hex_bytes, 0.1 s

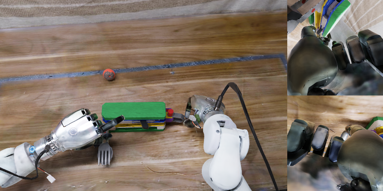R 128 837 501, -32 94 15, -42 0 -91, 0, tips -3 -155 237, -5 -159 236, 5 -144 145, 30 -140 147, 46 -147 132. L -88 782 439, 56 58 60, 50 -81 32, 57, tips -52 132 236, -51 201 234, -22 150 141, 1 149 140, 15 160 128. Camera 881, 0 82 57, 100 0 0

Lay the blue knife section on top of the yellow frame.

800800800800800800FFF8008008008008008008008008008008008008008008007EE7CA7DB85182E8D368C800800800800800800800800800800800800800800800
